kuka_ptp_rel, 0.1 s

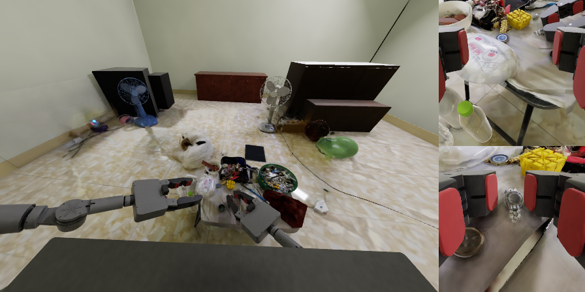R joints 82 -86 -100 -80 80 26 -86, 560 -71 25, 75 55 -38, 59 -81 -1, 41. L joints -102 -18 165 -123 68 10 -105, 520 155 149, 50 -71 -50, -83 -55 -5, 106. Torso joints 93. Base. Camera 133 3 775, 78 2 -62, 3 -100 1

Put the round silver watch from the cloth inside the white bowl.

R: PTP_REL {A1 0.00, A2 0.00, A3 -0.02, A4 0.05, A5 0.06, A6 0.01, A7 -0.08}
R: GRIP(62.3)
